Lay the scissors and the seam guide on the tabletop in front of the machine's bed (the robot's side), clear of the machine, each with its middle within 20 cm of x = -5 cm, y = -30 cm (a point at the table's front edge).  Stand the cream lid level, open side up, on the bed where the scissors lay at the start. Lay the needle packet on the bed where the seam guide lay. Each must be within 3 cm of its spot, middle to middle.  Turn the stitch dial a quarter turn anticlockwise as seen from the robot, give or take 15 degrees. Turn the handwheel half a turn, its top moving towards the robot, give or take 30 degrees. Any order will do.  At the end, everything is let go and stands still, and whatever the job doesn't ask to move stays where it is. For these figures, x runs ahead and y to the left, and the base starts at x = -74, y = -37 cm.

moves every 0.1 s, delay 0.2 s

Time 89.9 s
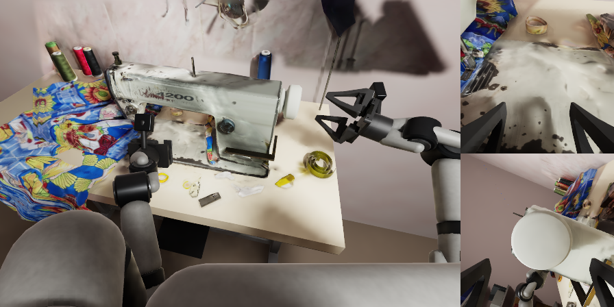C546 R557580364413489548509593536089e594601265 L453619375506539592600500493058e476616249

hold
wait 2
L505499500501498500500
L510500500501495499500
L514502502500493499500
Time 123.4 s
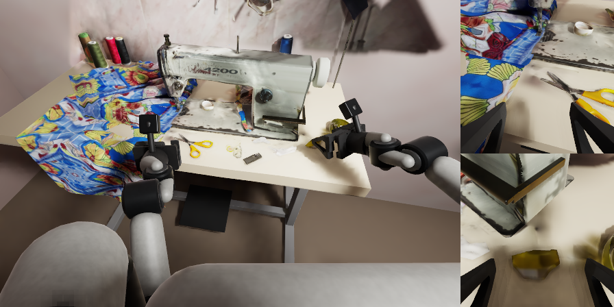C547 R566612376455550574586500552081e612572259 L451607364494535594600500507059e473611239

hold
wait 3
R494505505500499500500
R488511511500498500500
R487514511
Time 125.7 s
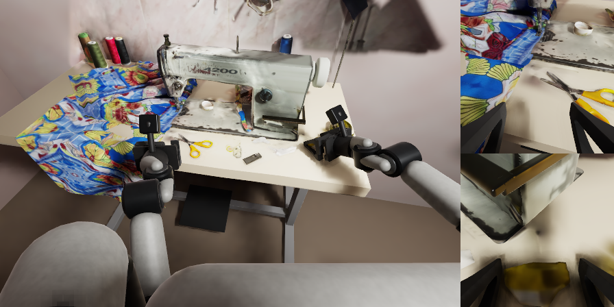C547 R562620382455549574585499553068e606578264 L451607364494535594600500507059e473611239

R501503498499500500492
R502503498499500500492
R502503498499500500492
R502503498499500500495
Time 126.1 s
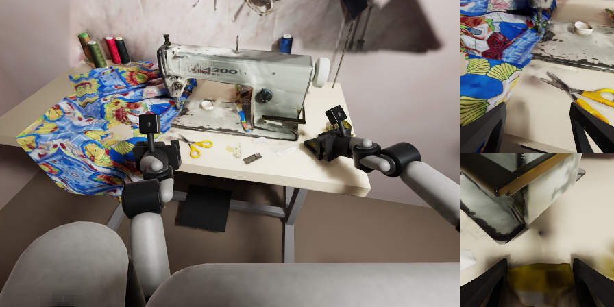C547 R561620382454549574585499553058e606578264 L451607364494535594600500507059e473611239

R501502499499500500495
R503494496499500500506
R505485493
R505479490
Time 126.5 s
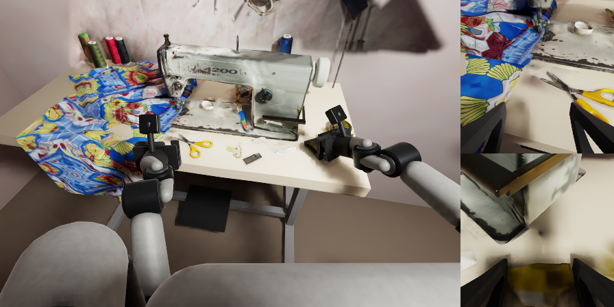C547 R561620382454549574585499553058e606577264 L451607364494535594600500507059e473611239

R502473493
R500480497
R498490499
R497494499
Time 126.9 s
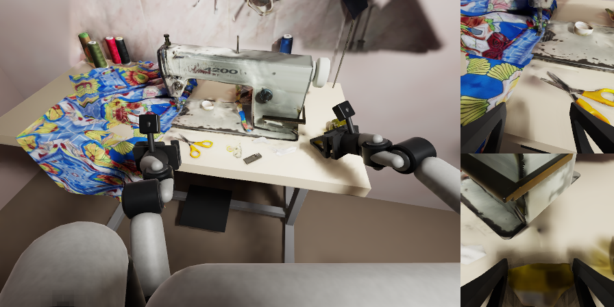C547 R564615379454551573585500553058e609574262 L451607364494535594600500507059e473611239

R496494500
R496493500
R497493501
R498495501
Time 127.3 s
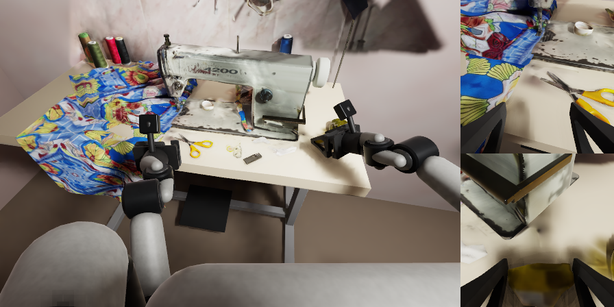C547 R564614378454551573585500553058e610574261 L451607364494535594600500507059e473611239

R500497500
R500498500
R500498500
R500498501
hold
R489497492
R479494483501499500500
R467496482
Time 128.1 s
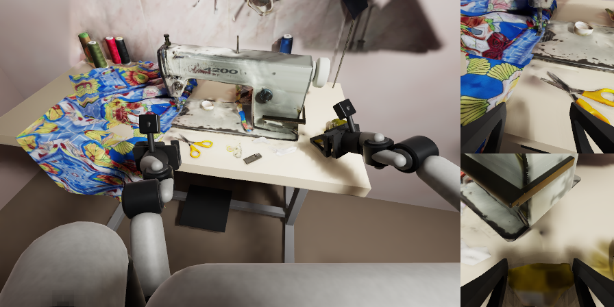C547 R563613378454550573585499553058e610574261 L451607364494535594600500507059e473611239

R468501488499498500500
R467499492
R466494501501498501500
R465492507
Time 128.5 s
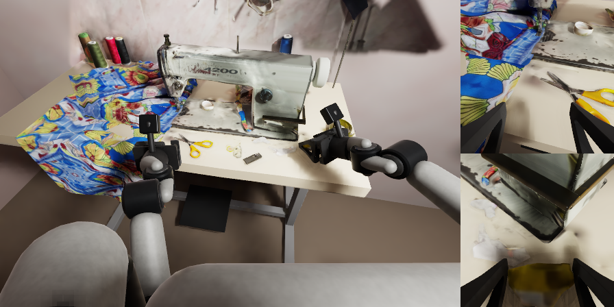C547 R551613372453551572584500555058e609576260 L451607364494535594600500507059e473611239

R466494508501498500500
R468496510
R468496512501499499500
R467495511
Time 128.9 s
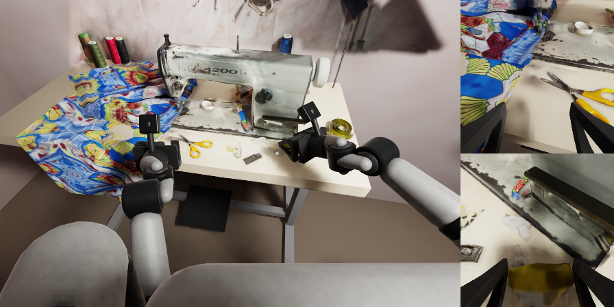C547 R537612372450550571582501558058e603580265 L451607364494535594600500507059e473611239

R468496512501499500500
R467497512501498500500
R468497512e473511515
R468496514e471511516
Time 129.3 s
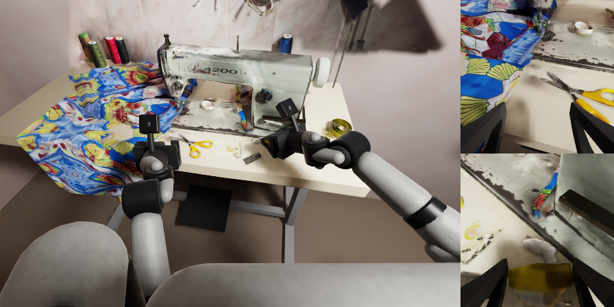C547 R524612376449550570581501559058e595584272 L451607364494535594600500507059e473611239

R465499515500498500500
R466499515
R470497520501498500500
R470497523501497500500
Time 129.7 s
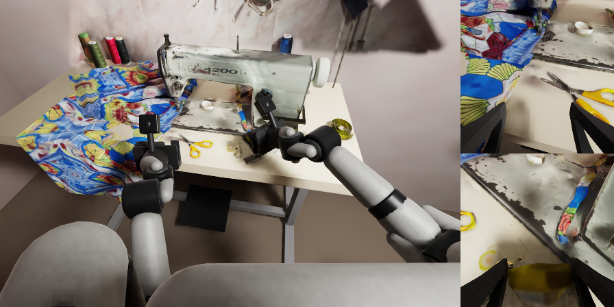C547 R511613380448550569580500560058e584588279 L451607364494535594600500507059e473611239

R471498522501497500500
R471497524501497501500e469496519
R470499526501497501500e467494519
R474500522
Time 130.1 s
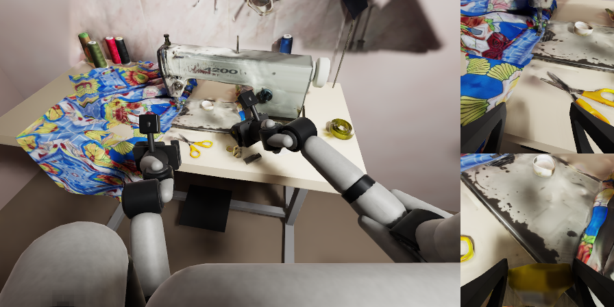C547 R499614390446551567578499563058e573586287 L451607364494535594600500507059e473611239

R481504518
R484511515
R491512508
R495506502
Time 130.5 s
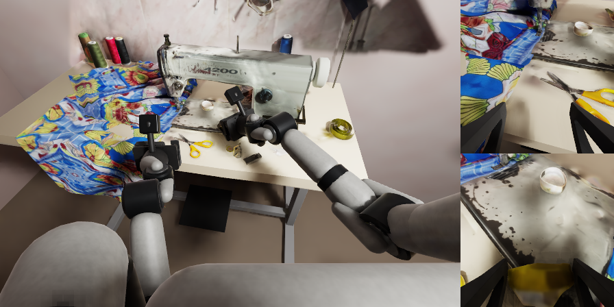C547 R492618397446550567578500563058e564585292 L451607364494535594600500507059e473611239

R497501501
R498503500
R499502500500498500517
R498500500500498500517
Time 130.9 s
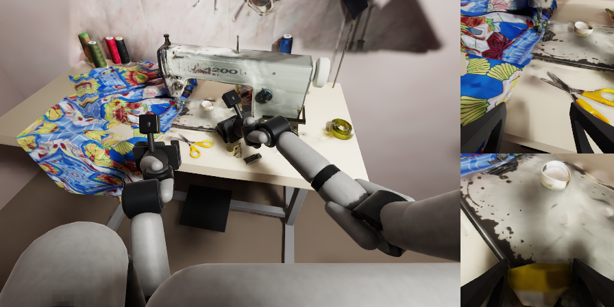C547 R491620398446550567578500563058e561584293 L451607364494535594600500507059e473611239

R499501500500499500511
hold
hold
hold
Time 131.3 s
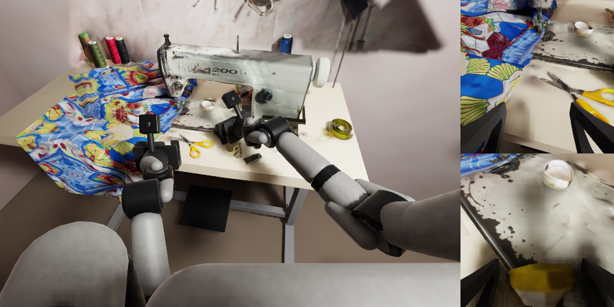C547 R490620398445550567577500564073e561584293 L451607364494535594600500507059e473611239

hold
R506488492
R513477484
R520464476
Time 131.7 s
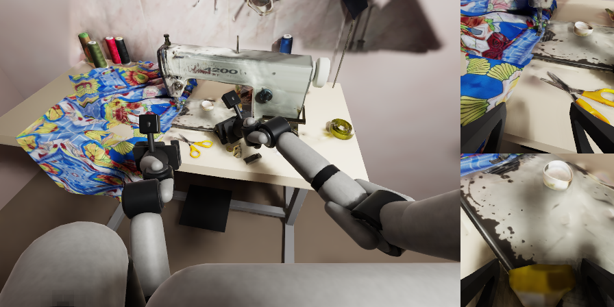C547 R490619397444550566577500564073e563584293 L451607364494535594600500507059e473611239

R527465471
R526471471
R524476476
R512487486
